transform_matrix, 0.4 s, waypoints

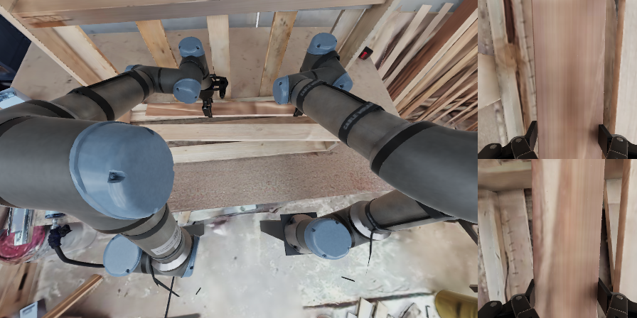R 546 -329 111, -1 -7 -100, -100 7 0, 73. L 577 68 84, -1 -7 -100, -100 7 0, 73. Camera 73 -19 761, 34 -5 -94, -6 -100 3
right matrix: -0.070 -0.998 -0.010 0.546 -0.995 0.070 -0.070 -0.329 0.070 0.005 -0.998 0.111; gripper: 0.073
left matrix: -0.068 -0.998 -0.008 0.577 -0.995 0.069 -0.066 0.068 0.067 0.003 -0.998 0.084; gripper: 0.073

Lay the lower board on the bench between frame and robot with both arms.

right matrix: -0.015 -1.000 -0.003 0.420 -0.999 0.015 -0.028 -0.294 0.028 0.002 -1.000 0.128; gripper: 0.032
left matrix: -0.016 -1.000 0.001 0.428 -0.999 0.015 -0.031 0.106 0.031 -0.002 -1.000 0.118; gripper: 0.033
